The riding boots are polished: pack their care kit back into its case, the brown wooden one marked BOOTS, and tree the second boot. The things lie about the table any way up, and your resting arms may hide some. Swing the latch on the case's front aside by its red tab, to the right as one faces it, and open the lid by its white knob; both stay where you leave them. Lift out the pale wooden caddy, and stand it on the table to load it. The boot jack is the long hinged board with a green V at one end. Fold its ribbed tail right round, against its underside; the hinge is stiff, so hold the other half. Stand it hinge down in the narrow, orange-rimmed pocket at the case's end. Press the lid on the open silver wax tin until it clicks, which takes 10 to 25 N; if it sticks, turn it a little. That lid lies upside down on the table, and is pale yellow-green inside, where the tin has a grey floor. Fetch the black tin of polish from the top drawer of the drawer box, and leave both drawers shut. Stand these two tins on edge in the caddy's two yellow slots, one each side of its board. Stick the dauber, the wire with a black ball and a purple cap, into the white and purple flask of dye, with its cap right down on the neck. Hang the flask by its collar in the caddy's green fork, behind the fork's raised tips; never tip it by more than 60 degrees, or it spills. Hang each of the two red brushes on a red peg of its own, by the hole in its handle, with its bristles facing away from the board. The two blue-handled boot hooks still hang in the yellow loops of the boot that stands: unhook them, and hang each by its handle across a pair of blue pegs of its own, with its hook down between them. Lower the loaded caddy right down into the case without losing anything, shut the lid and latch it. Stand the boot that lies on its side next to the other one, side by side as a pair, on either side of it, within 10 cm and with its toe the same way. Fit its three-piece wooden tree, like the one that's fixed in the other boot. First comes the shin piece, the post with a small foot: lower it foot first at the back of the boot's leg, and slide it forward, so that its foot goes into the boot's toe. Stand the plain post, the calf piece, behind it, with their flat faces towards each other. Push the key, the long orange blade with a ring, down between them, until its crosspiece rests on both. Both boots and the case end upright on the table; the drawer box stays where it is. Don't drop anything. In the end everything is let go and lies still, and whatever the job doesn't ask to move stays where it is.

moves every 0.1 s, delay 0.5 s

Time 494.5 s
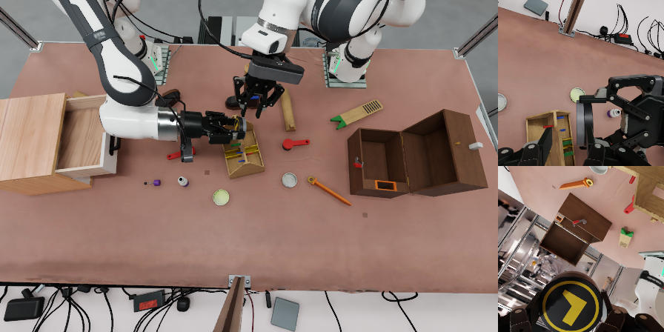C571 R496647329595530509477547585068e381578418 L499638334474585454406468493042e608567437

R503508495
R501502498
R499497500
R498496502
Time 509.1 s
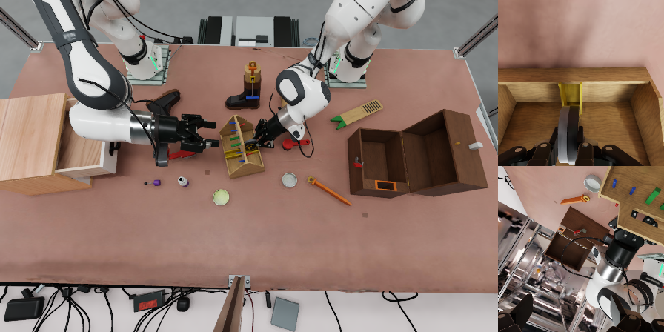C571 R479648324594532506480542588088e376575421 L502714347438577485522500403022e595583412

L501500500501501501490
L502501500
L502501501503502501490
L502502501503502501490
L502502501503502501490
L502502501503502501490
L502502502503502501490
L501501502503502501490
L502501502502502500490
L502501502
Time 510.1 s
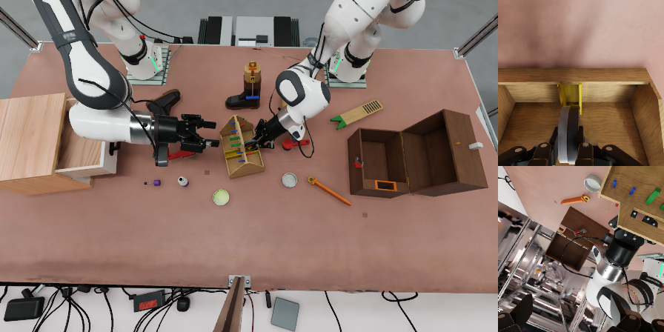C571 R479648324594532506480542588088e376575421 L502714347438577485523500403022e594584411

L502501503
L501500503
L501500503
L501499502
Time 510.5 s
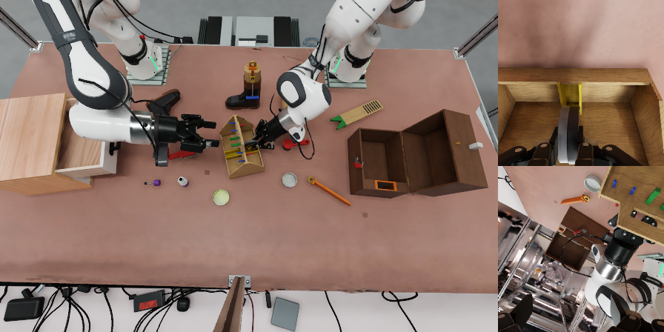C571 R479648324594532506480542589088e376575421 L502714347437576487522502403022e595584411

L500498501
L500498501
L500498501
L500498501
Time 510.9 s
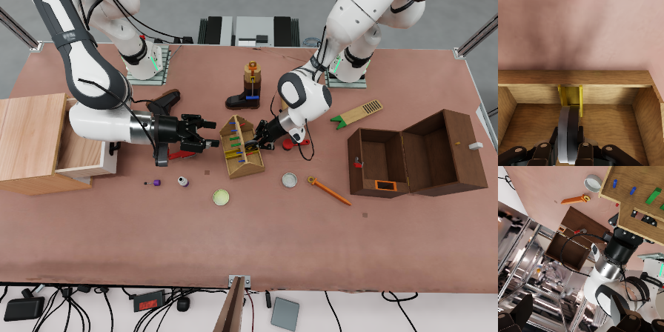C571 R479648324594532506480542588088e376575421 L503715347437577488521503402022e595584411

L500498501
L500498501
L500498501
L500498500
L500498500
L500500500
L500503500
L500504501
L500504500
L500503500
L500503500
L500503499
L500503499
L500503499
L499502499
L499502499
L499502499
L499502499
L499502499
L499502499
L499502499
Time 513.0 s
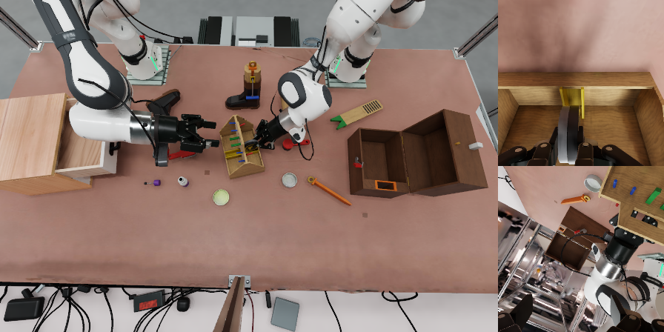C571 R479647324594532506480542588088e376575421 L503715347437577489520502402022e595584411

L499501498
L499501498
L499500498
L499500498
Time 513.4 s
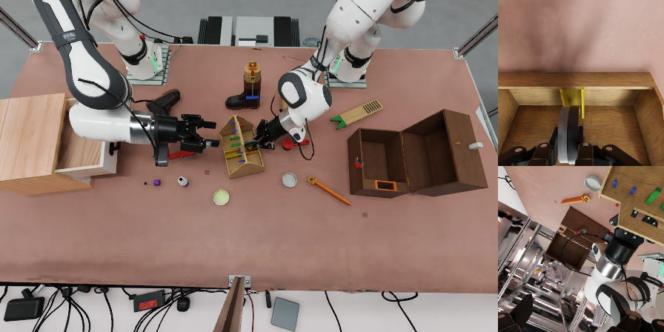C571 R479647324594532506480542588088e376575421 L503715348437577489521502402022e595584411

L499500498
L499500498
L499501498
hold
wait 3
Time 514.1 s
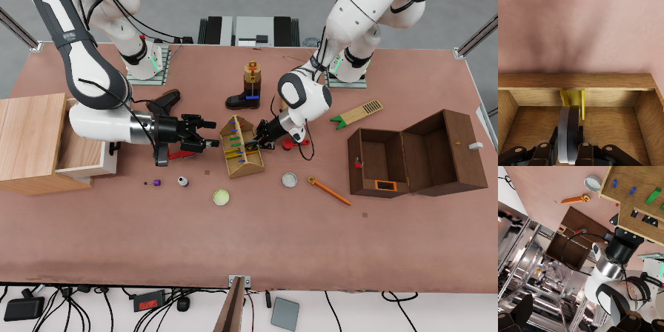C571 R479648324594532506480542588088e376575421 L503716348437577489521503402022e595584410

hold
hold
hold
hold
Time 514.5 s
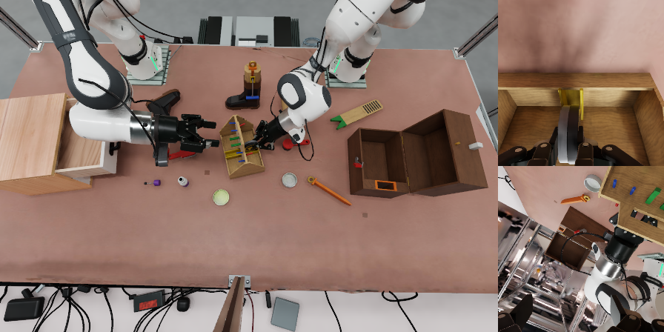C571 R479648324594532506480542588088e376575421 L503716347437577488521503402022e595585410

hold
hold
L500502500
L500505500
L500508500
L500507500
L500506500
L499503499
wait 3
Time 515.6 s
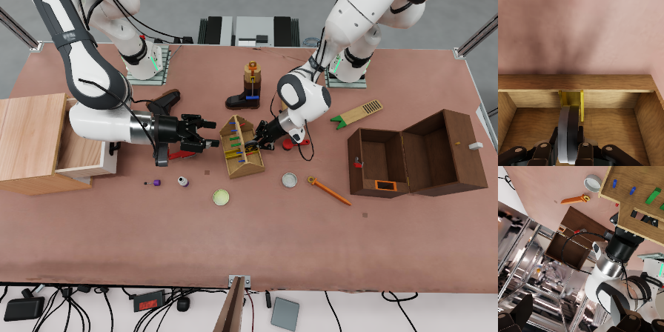C571 R479648324594532506480542588088e376575421 L503717347437577488521502402022e595585410

hold
hold
hold
hold
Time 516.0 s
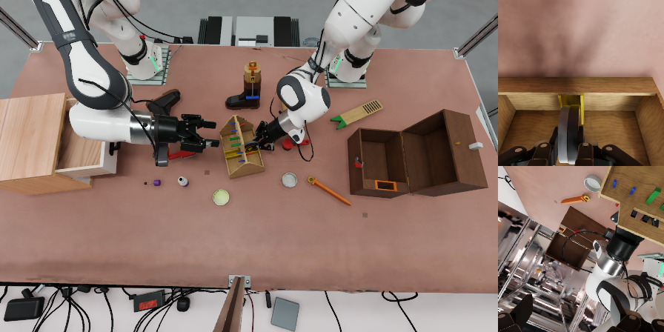C571 R479648324594532506480542588088e376575421 L503718347437577488521502402022e594586409

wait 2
L500504500
L500507500501501500490
L500509500
L500510500
L500511499
L500511499
L501508499
L501505499
L501502499
hold
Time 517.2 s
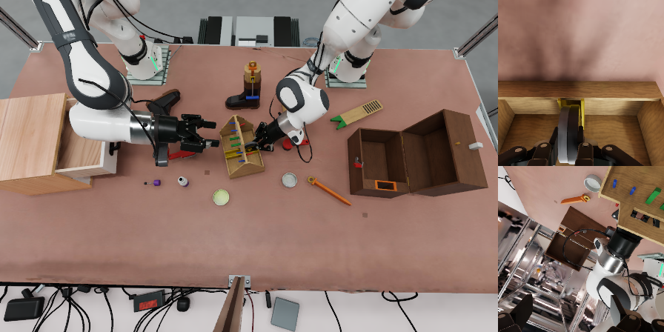C571 R479648324594532506480542588088e376575421 L502720348437577489521503402022e594587408

L501499499
L501499499
hold
hold
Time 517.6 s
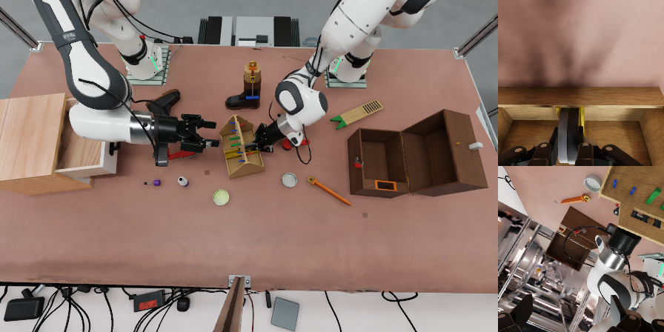C571 R479648324594532506480542588088e376575421 L502723348437577490520503402022e593589406

hold
L500499500501501501514
L500499500501501501513
L500499500501501501513
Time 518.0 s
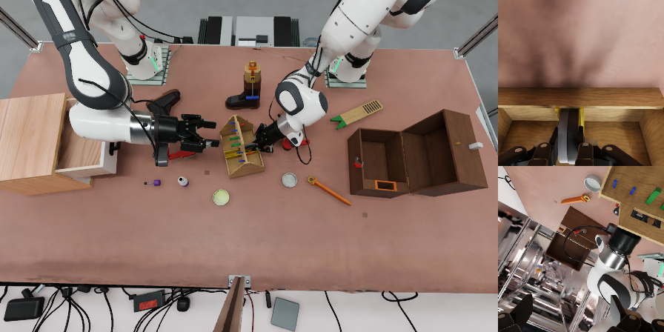C571 R479648324594532506480542588088e376575421 L502723347437577489520503402022e593589406

L500499500501501500506
hold
L501500502
L501500502
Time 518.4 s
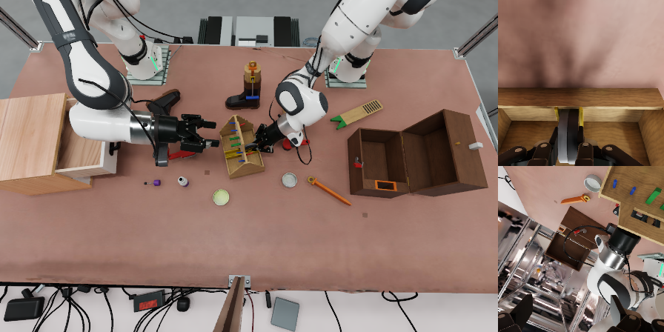C571 R479648324594532506480542588088e376575421 L503723347437577489520503402022e593589406

L501500502
L502500502
L502500502
L502500502
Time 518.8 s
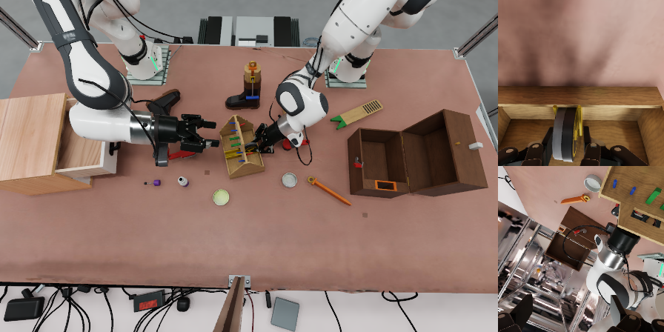C571 R479648324594532506480542588088e376575421 L502723347436576490520503402035e593589406

L502500502
L502500502
L502500502
hold
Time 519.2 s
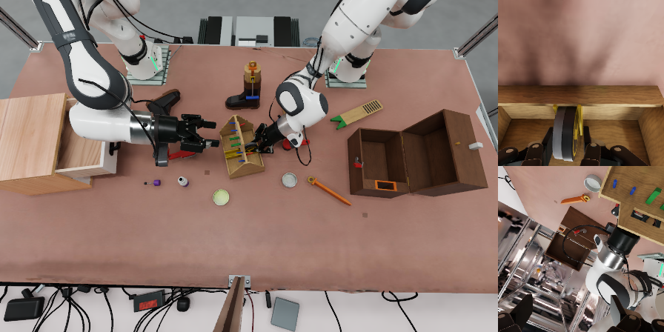C571 R479648324594532506480542588088e376575421 L502723347437577490520504402035e593589406

hold
hold
hold
hold
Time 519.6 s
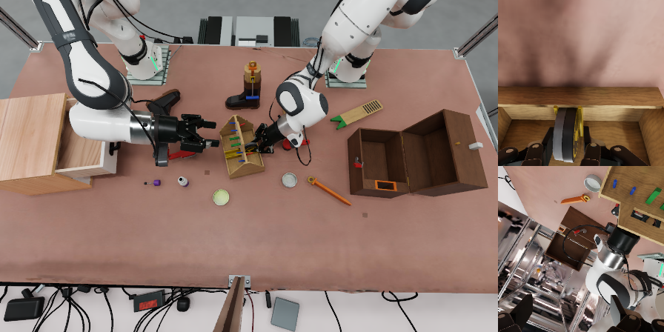C571 R479648324594532506480542588088e376575421 L502723347437577491520504402035e593589406

hold
hold
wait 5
R489506503501500504500 L504495501
R478512506501500508500 L509489501
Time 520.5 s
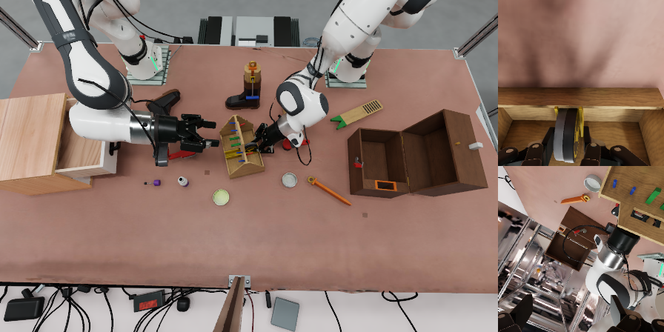C571 R479648324594532506480542588088e376575421 L503723347437577491520504402035e593589406

R466518510501501514500 L512484502
R457523513502502519500 L514481503
R458521513502503520500 L513483503
R458521514502504523500 L514482504
R457522514502504526500 L515482504
R466518510502504521500 L512486504
R466518509502505522460 L512485503
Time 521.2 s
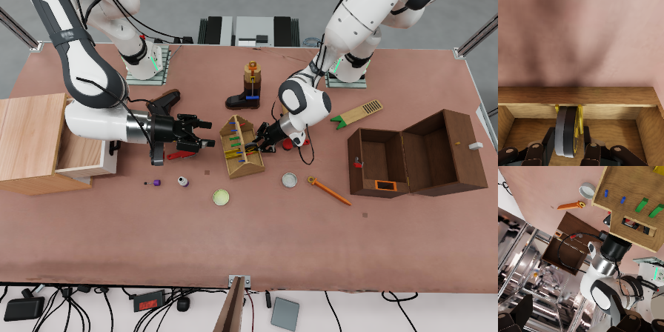C571 R476650325593535507478541588088e375574422 L504721347437577490519504402035e594587407

R463520509502506525460 L511485503
R459523509501506529460 L508489502
R459521510500507530460 L505492501
R461519510499507529460 L502496500
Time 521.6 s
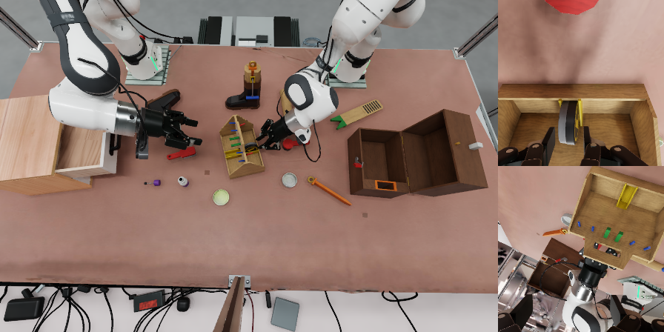C571 R463656329585553506472535589088e373571429 L508716348437577490519504402035e597583411

R461518509499507529460
R462517508498508529469 L499499498
R462517507498508529484 L498499498
R464516506497508528495 L498499498
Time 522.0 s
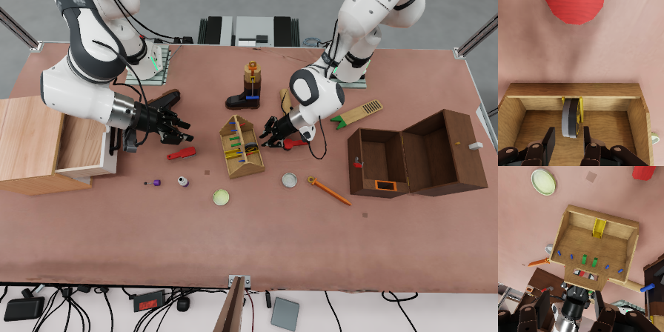C571 R452662333571570506468525591055e372568434 L512712349437577491519504402035e600579414

R465515505496507528500 L498499498
R466514505495507528500 L498499498
R467514505495507527500 L498499498
R467514506495507527500 L498499498
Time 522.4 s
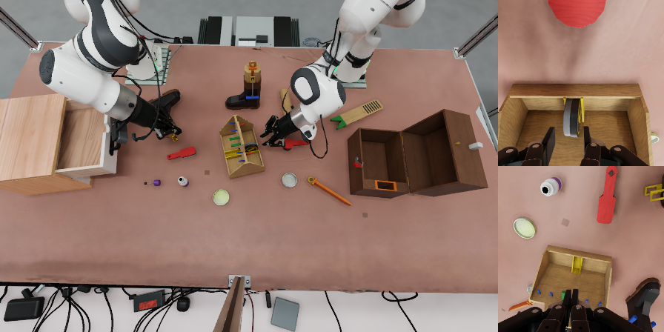C571 R438670338544589504467512594002e371566441 L512711349437577491519504402035e601578415

R465513507495507527500 L498499498
R464513508494507528500 L499500498
R463513507494506528500
R463514507494506527500
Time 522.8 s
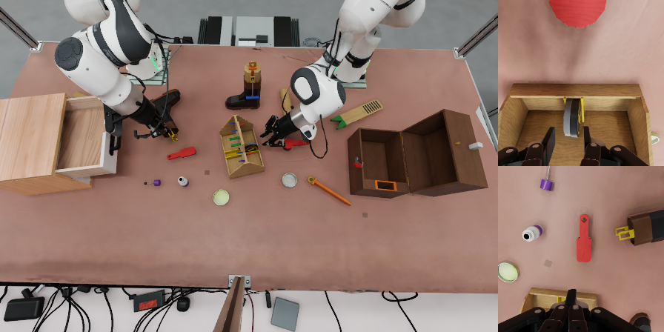C571 R426676341517599501471504596000e371566443 L512711349437577491519504402035e601578415

R463515506494505526500
R474511502494504519500
R475513500494503518500
R474515500494503518500
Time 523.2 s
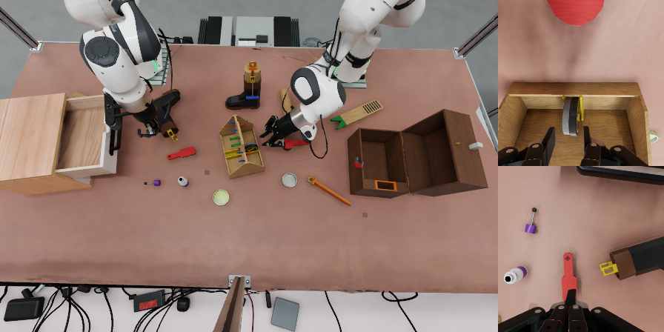C571 R416682345493600499476499597000e371566444 L512711349437577491519504402035e601578415

R473516499494502518500
R472519500495502515500
R470521500495501512500
R467521501495501511500
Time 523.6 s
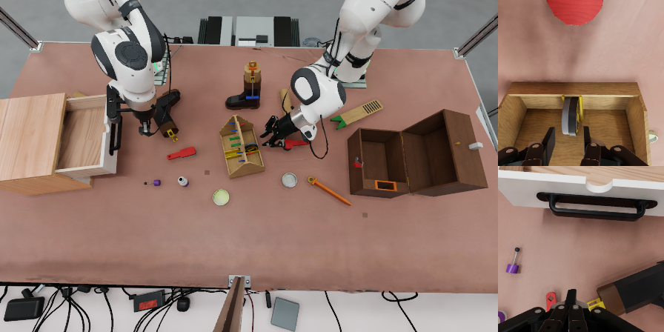C571 R401687350466594497483496598000e372566444 L512711349437577491520504402035e601578415

R475515497495500508500
R472513493495500505500
R469511488495499502500
R469508484495498500500
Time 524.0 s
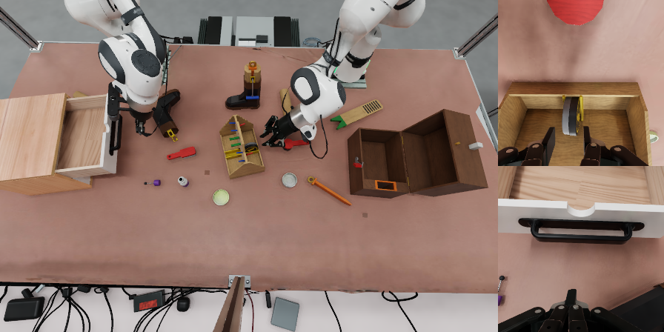C571 R391692354451587497487496599000e372566443 L512711349437577491519504402035e600578415

R470504483495498499500
R468500482495497499500
R465496481496496499500
R457494481496496500500
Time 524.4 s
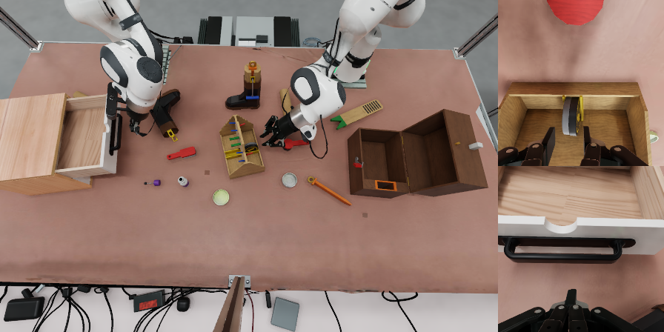C571 R380696358443582498489495599000e372566442 L512711349437577491519504402035e600578415

R450494480496496500500
R460494481496496500500
R459494481496496500500
R458493482496496500500
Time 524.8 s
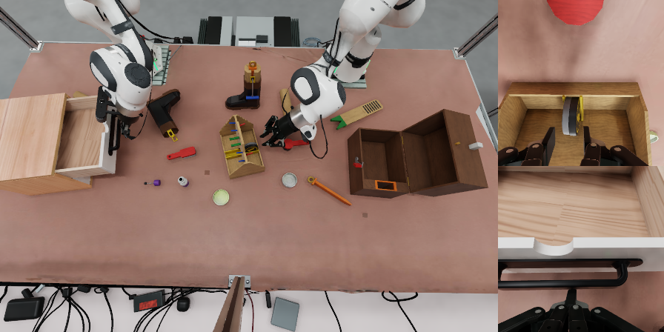C571 R370699357443582498491496599000e370566442 L512711349437577491519504402035e600578415

R466493483496496501500
R461493482496496501500
R460493482497496501500
R464493483497495500500
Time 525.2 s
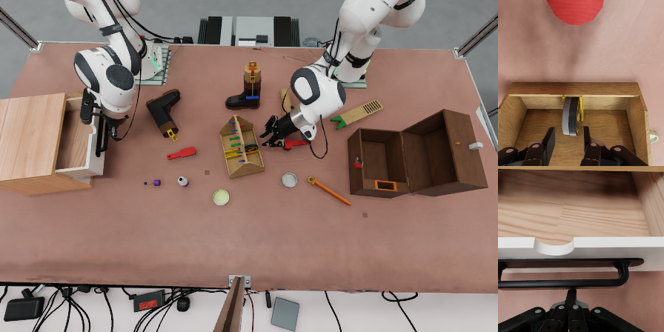C571 R358700355444583498491496600000e367566443 L512711349437577491519504402035e600578415

R466493483497496500500
R469493483496496501500
R472492484496496501500
R477492485496496501500
